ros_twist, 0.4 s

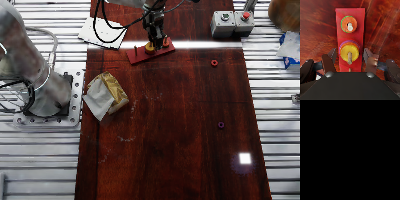R 367 199 56, 0 0 -100, 36 -93 0, 54. Camera 360 -353 847, -1 38 -93, 100 0 0

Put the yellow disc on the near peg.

twist: {linear: {x: -0.013, y: -0.005, z: -0.006}, angular: {x: 0.00, y: 0.00, z: 0.00}}
gripper: {position: 0.055}
